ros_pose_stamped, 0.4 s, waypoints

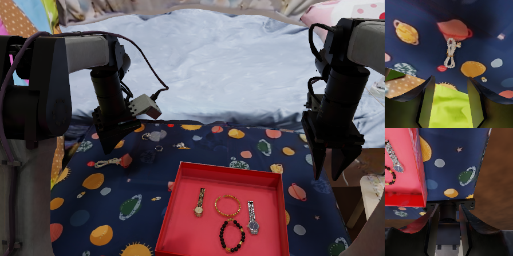R 223 -260 145, -3 0 -100, -12 -99 0, 28. L 404 202 71, 3 -4 -100, -93 -36 -1, 46. Camera -160 2 549, 79 -2 -61, -2 -100 0
right_pose: {position: {x: 0.2231, y: -0.2601, z: 0.1449}, orientation: {x: 0.998, y: -0.061, z: -0.017, w: 0.001}}
right_gripper: {position: 0.0284}
left_pose: {position: {x: 0.4041, y: 0.2023, z: 0.0707}, orientation: {x: 0.824, y: -0.566, z: 0.025, w: 0.009}}
left_gripper: {position: 0.0462}

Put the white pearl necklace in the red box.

right_pose: {position: {x: 0.2186, y: -0.2635, z: 0.1595}, orientation: {x: 0.998, y: -0.055, z: -0.007, w: 0.001}}
right_gripper: {position: 0.0289}
left_pose: {position: {x: 0.4082, y: 0.2025, z: 0.0499}, orientation: {x: 0.798, y: -0.603, z: 0.003, w: 0.004}}
left_gripper: {position: 0.0454}
